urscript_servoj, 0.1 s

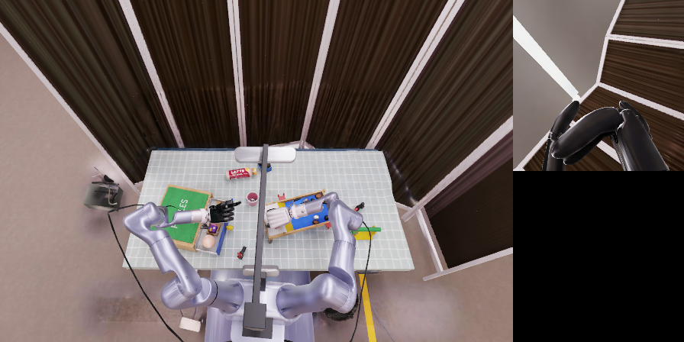R joints 72 -86 -11 -46 -139 77 6, 356 -59 111, 0 1 -100, -47 88 1, 25, tips -29 94 109, -49 114 133, -43 80 79, -55 82 65, -70 76 55. L joints -63 -67 23 -78 116 72 176, 367 116 285, 53 -58 62, 32 -54 -78, 49, tips 29 88 120, 51 124 139, 44 69 83, 55 73 67, 70 70 57. Camera -106 -2 1348, 51 3 -86, 4 -100 -1
servoj([1.2533, -1.5034, -0.1926, -0.7997, -2.4229, 1.3368, 0.1078]) # right
rq_move(192) # right
set_thumb([-0.029, 0.094, 0.109]) # right
set_index([-0.049, 0.114, 0.133]) # right
set_middle([-0.043, 0.080, 0.079]) # right
set_ring([-0.055, 0.082, 0.065]) # right
set_little([-0.070, 0.076, 0.055]) # right
servoj([-1.0930, -1.1728, 0.4013, -1.3674, 2.0254, 1.2520, 3.0786]) # left
rq_move(128) # left
set_thumb([0.029, 0.088, 0.120]) # left
set_index([0.051, 0.124, 0.139]) # left
set_middle([0.044, 0.069, 0.083]) # left
set_ring([0.055, 0.073, 0.067]) # left
set_little([0.070, 0.070, 0.057]) # left

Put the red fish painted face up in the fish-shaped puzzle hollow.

servoj([1.2496, -1.5136, -0.1934, -0.7708, -2.4245, 1.3539, 0.1163]) # right
rq_move(255) # right
set_little([-0.070, 0.077, 0.055]) # right
rq_move(116) # left
set_thumb([0.029, 0.088, 0.119]) # left
